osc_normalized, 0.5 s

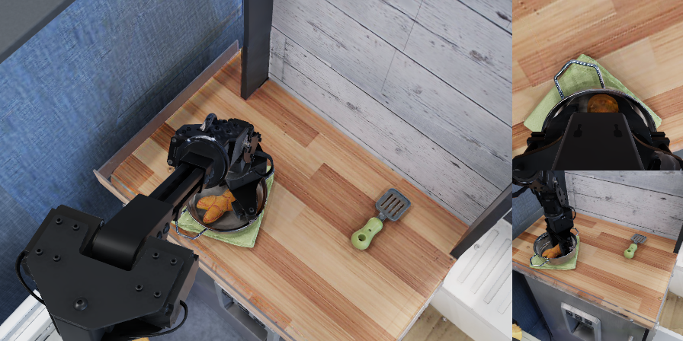R 271 109 22, 0 1 -100, -39 -92 -1, 37. Camera 74 -101 769, 29 26 -92, 66 -75 0

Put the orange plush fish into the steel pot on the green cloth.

[-0.003, -0.001, 0.282, -0.001, 0.004, 0.000, -0.59]
